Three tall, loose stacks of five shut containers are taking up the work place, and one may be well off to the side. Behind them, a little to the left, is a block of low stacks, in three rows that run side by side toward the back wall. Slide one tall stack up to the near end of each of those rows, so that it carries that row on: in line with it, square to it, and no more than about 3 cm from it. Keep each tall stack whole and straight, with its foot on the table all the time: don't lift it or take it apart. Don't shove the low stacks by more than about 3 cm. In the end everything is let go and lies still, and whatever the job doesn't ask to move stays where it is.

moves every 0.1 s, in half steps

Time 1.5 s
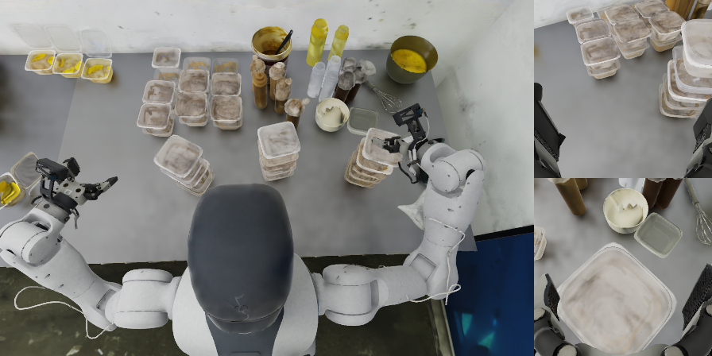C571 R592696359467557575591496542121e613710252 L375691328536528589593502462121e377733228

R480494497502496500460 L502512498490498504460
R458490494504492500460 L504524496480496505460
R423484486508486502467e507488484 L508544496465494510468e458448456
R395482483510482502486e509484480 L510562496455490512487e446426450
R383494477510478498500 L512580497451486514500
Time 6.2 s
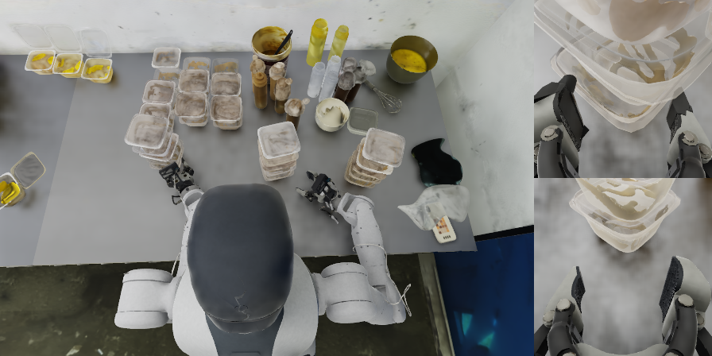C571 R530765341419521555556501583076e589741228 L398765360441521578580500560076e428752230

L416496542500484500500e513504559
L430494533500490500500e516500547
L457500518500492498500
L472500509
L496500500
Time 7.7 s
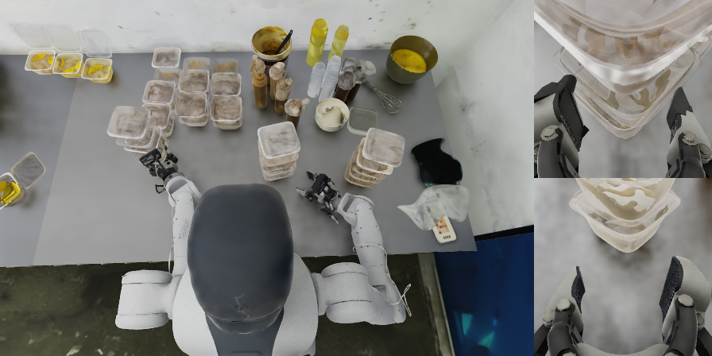C571 R530765341419521555556501583076e589741228 L387751365439521577578500562076e429752238

L476494507502504502500
L488498503
L494500500
hold
hold
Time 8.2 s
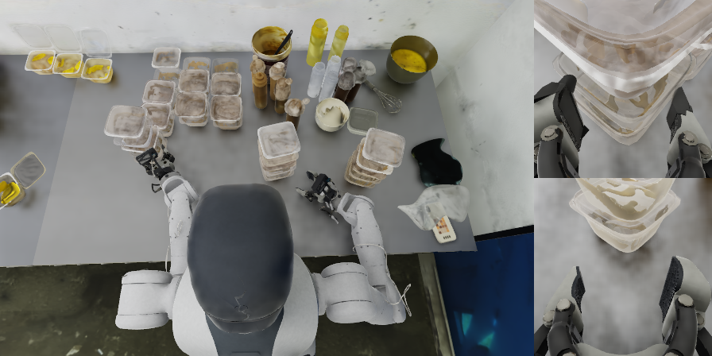C571 R530765341419521555556501583076e589741228 L385750366440520578579500561076e427752239

R496498504 L509500482498502498540
R490498508 L520498463498506498540
R471498521e517492529 L516488451500520498531
R453498532e516496541 L507482442500532496512
R442500535 L489474429498534500500
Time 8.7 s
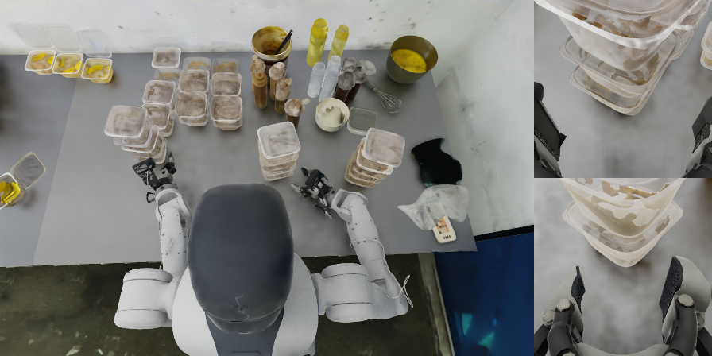C571 R523765346419522555557501583076e590741234 L389747356456522587589498545120e422750224

R436498539 L491472426496536500500
R438494537502502502500 L489470427494534502500
R443492531e478514533 L487470427494534504500
R429496529500504502500e470518533 L491474438494528504500
R413498530500506500500 L488478445494522504500
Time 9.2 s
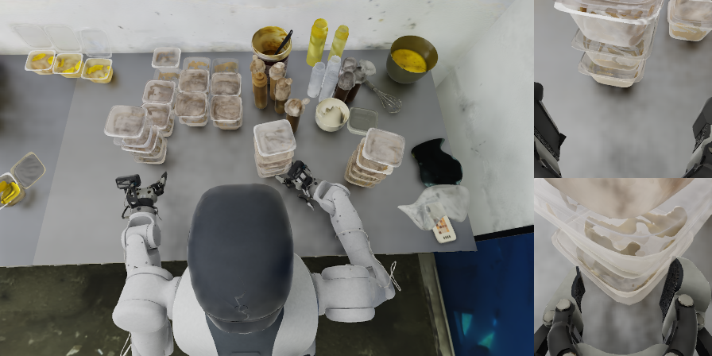C571 R508765355422522558559500580076e582747244 L388741339485526595599499515120e410741203

R391494529502508502500 L493486472498512502500
R379492529502510504500 L490496490
R371492522500508504500
R371492518500506504500
R371490518500506504500
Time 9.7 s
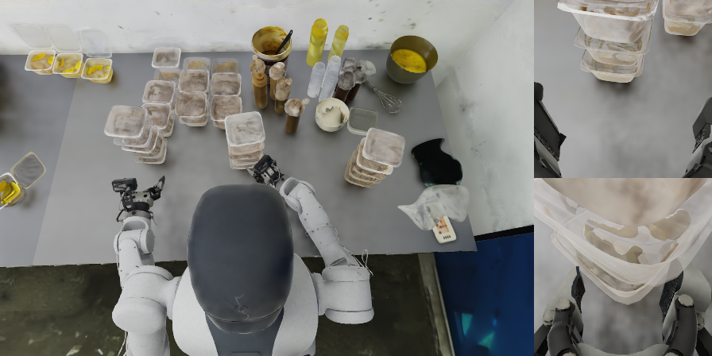C571 R479766362428522565567499574076e563754252 L387740337488527596599500513120e409739200

R371492518500508504500
R369492518500506504500
R369492520500506504500
R373490528500506502500
R373490530500504502500
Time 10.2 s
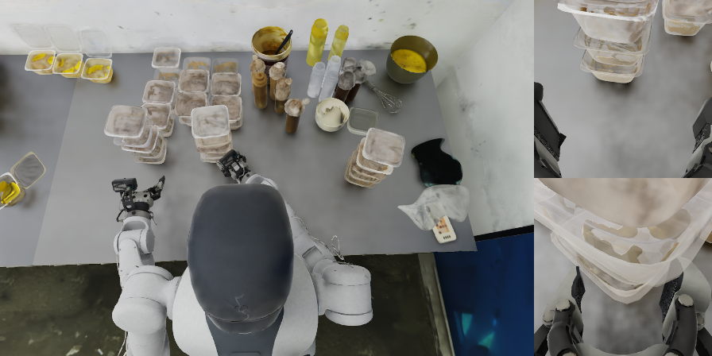C571 R449766369433521571573499569076e540753262 L387740337488527596599500513120e409739200

R380490537500504502500
R386492539498504502500
R408492536500504502500
R427492529e450456554
R455494520e476468541
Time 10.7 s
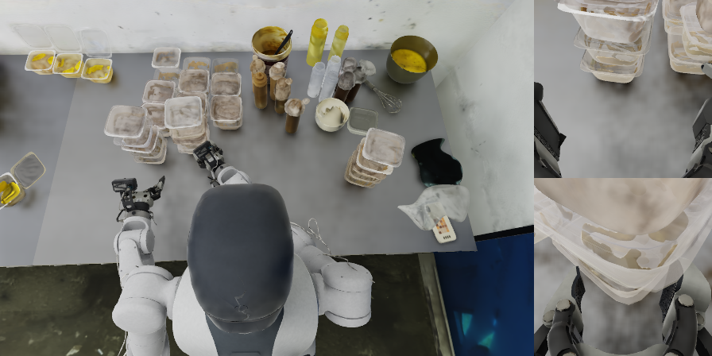C571 R427765378435521573575500566076e523745273 L387740337488527596599500513120e409739200

R473494513
R492496500
R505496488
R523488473
R540482462e557534477
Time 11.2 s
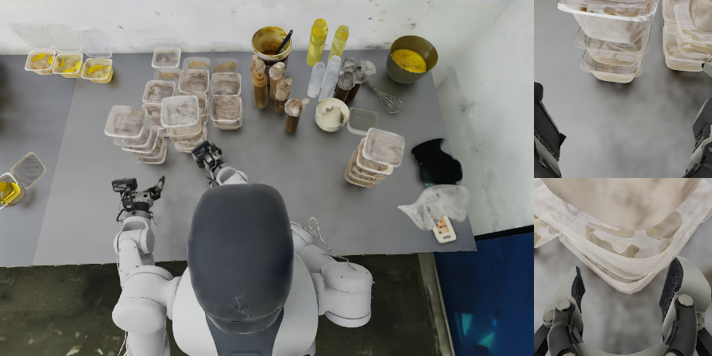C571 R427763377435521573575500566076e523745274 L387740337488527596599500513120e409739200

R535462474e552522490
R525450487
R494444510500502502500
R471452525500504502500
R459464526500506502500
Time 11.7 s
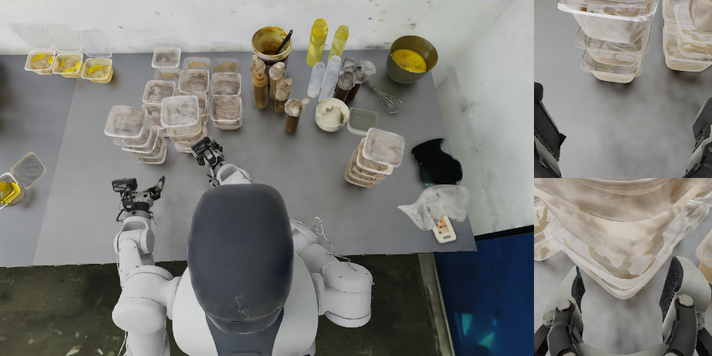C571 R429753377437521575576500564076e527745275 L387740337488527596599500513120e409739200

R459478520500508502500
R467490513e479476525
R476494507500504500500e491480524
R490496504
R494498500
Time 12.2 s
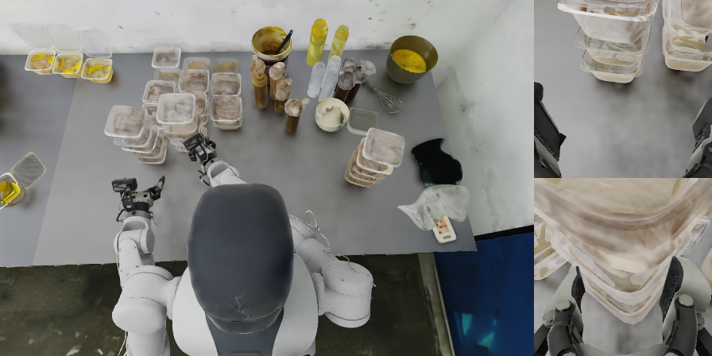C571 R424751380441521578579500561076e522741280 L387740337488527596599500513120e409739200

R496498498
R496498498
R496498498
R496498498
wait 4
R511500486
R521500475
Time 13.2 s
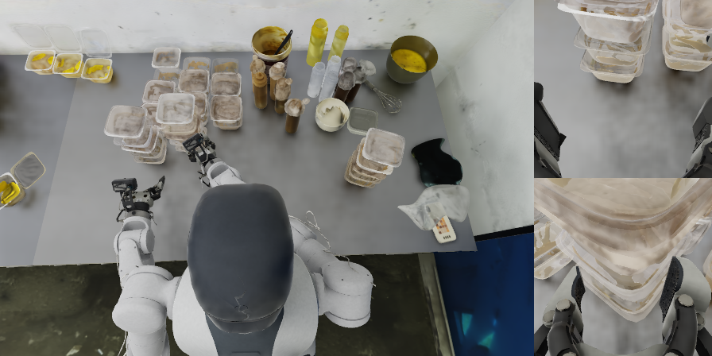C571 R423750378440521577579501561076e523741279 L387740337488527596599500513120e409739200

R546504454
R567506439498504500500
R589510428498508500500
R600510422496510500500e595542438
R615512427494514502500e599534434
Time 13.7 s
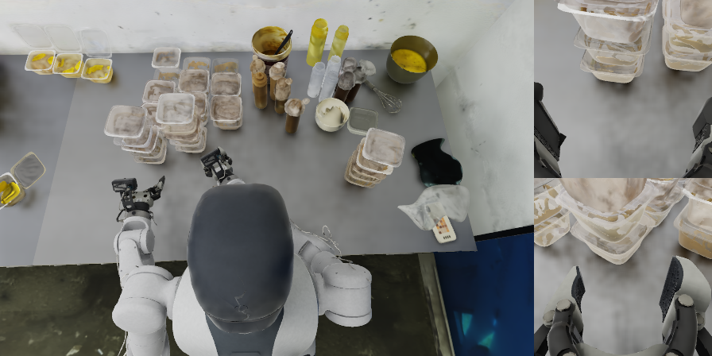C571 R444750362445522581583503556076e541752266 L387740337488527596599500513120e409739200

R623512433494518502500
R635516446492522502500
R640514454492524504500
R646514465492526504500
R648518467492524504500
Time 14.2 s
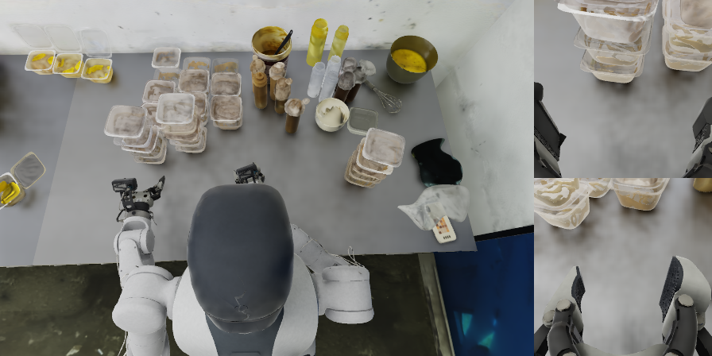C571 R474752351460526588592509539076e561755249 L387740337488527596599500513120e409739200

R648518469494522504500
R648518467496520502500
R646518465498514502500
R644520462500510500500
R644520458502506498500
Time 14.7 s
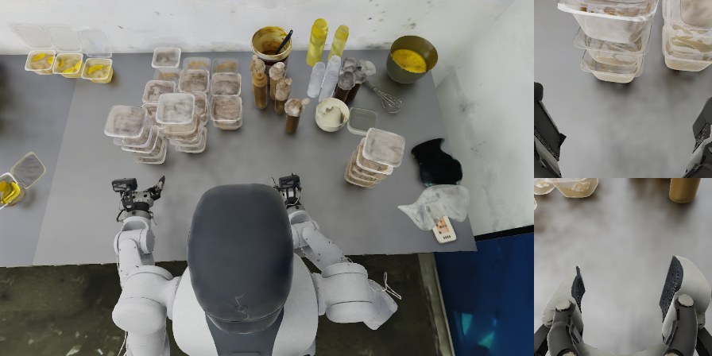C571 R514756342473525593596515524076e585742226 L387740337488527596599500513120e409739200

R640520454502504498500
R638518448502504496500
R635518442502502494500
R631516438502498492500
R631516438500498492500
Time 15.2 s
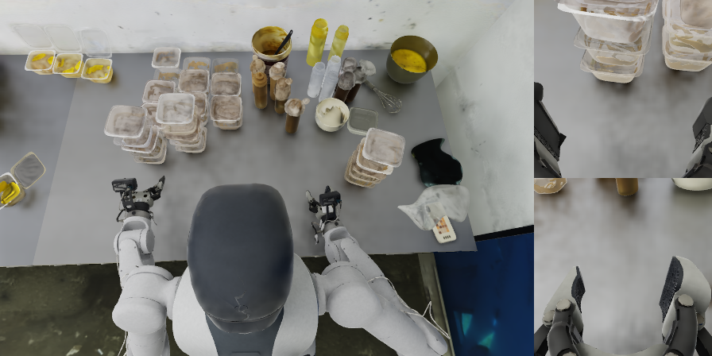C571 R544757331473521594596514524076e601718208 L387740337488527596599500513120e409739200

R633520442498498492500
R635518446500498490500
R638518460500496490500
R637518474500494490500
R634516494502490490500
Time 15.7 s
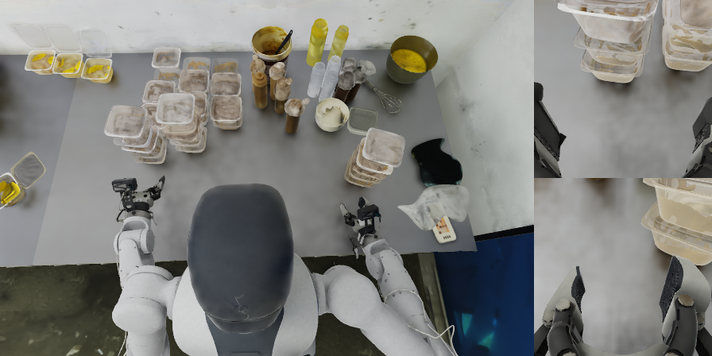C571 R580761319468521592595508531076e601701198 L387740337488527596599500513120e409739200

R628516508502488490500e517514527
R613514521502488490500e524520543
R603510529504488490500
R571508527504488492500
R547508522502492494500
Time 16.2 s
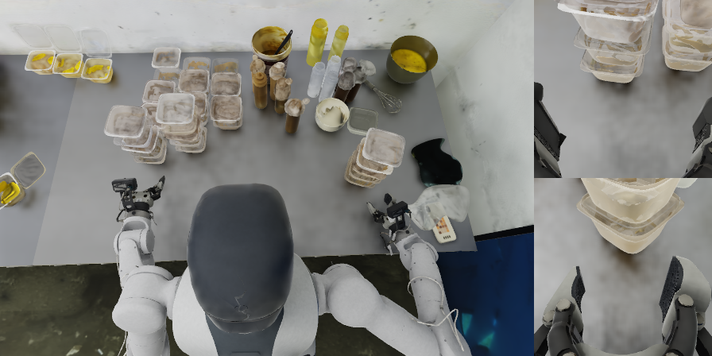C571 R603764323460520589591501541076e607704207 L387740337488527596599500513120e409739200

R519504513
R506500506
hold
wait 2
R496500508
R493502514
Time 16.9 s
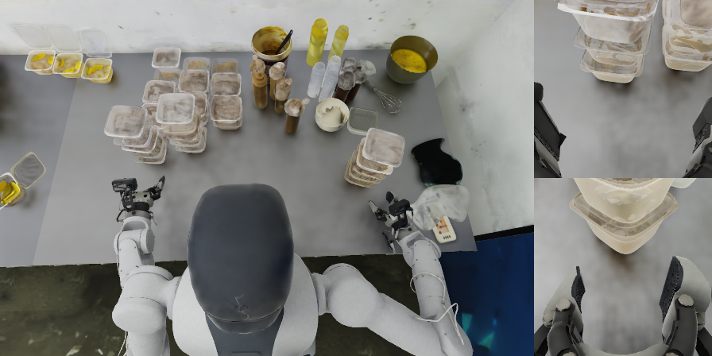C571 R605764325458521589591500543076e608704210 L387740337488527596599500513120e409739200

R484500535
R476500553
R465498566
R461498570
R461496562500488500500
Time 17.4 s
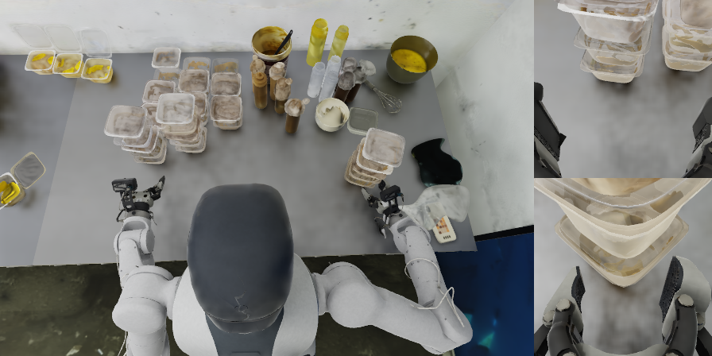C571 R598765339458521588590501543076e612705220 L387740337488527596599500513120e409739200

R462494554500478500500
R468496547500476500500
R468496541500476498500e513496569
R466496537502478498500e504510552
R464492536502482500500
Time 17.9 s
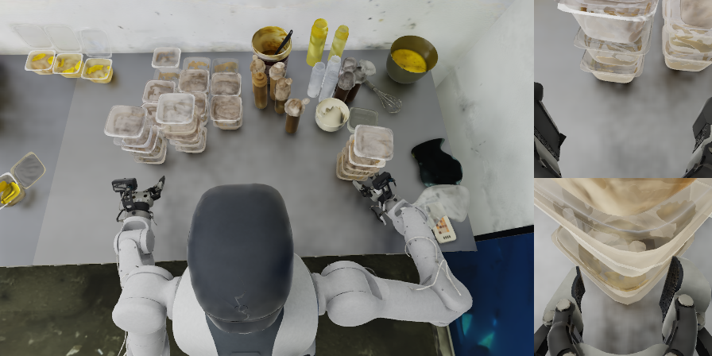C571 R589766348441522577580501561076e615706236 L387740337488527596599500513120e409739200

R452492540502480500500
R438492543504478500500
R414490548504478502500
R394488549504478502500
R380488543504480502500
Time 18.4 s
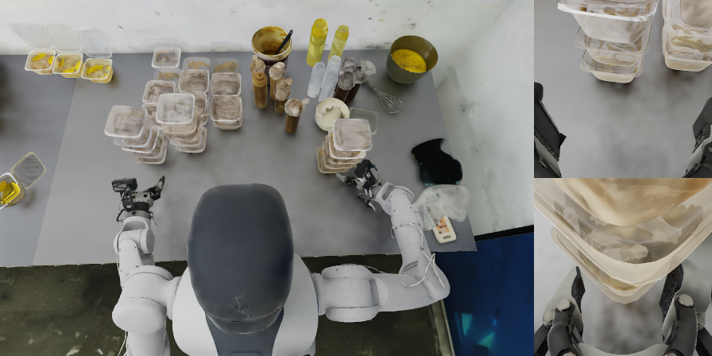C571 R572766357428523565567501574076e610718244 L387740337488527596599500513120e409739200

R374488536504484504500
R371490526502488504500e478530535
R369492522502492502500e479526531
R369494516502494502500
R367492514
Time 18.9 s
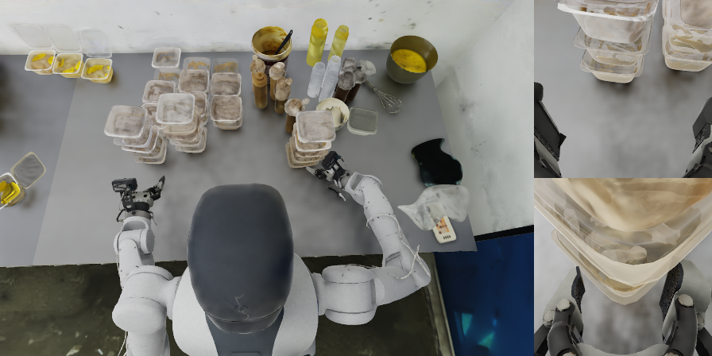C571 R539766364423522559561500579076e602728253 L387740337488527596599500513120e409739200

R365492510500500504500
R365492510502502502500
R366492508502504502500
R366492508500506504500
R366490508500506504500
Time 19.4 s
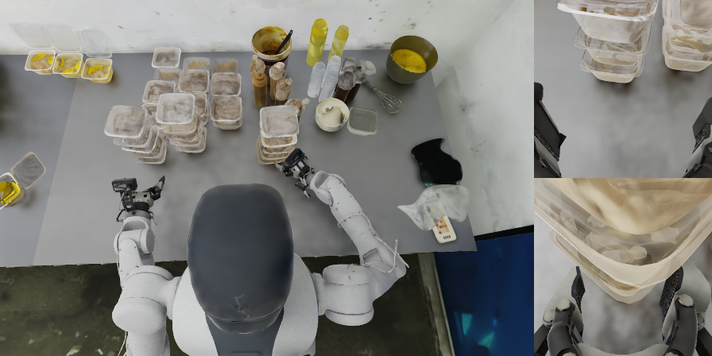C571 R507766368426523564565500576076e589739258 L387740337488527596599500513120e409739200

R363490510502508504500
R365490512502510504500
R363490512500510504500
R371492516500512504500
R375492518500512504500
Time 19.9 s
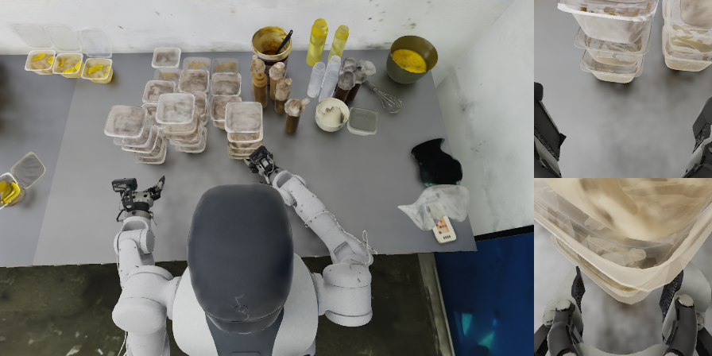C571 R476766373435522572574499567076e569749265 L387740337488527596599500513120e409739200

R395492515500508504500
R415492512500506504500
R450496510
R468496505
R492498498
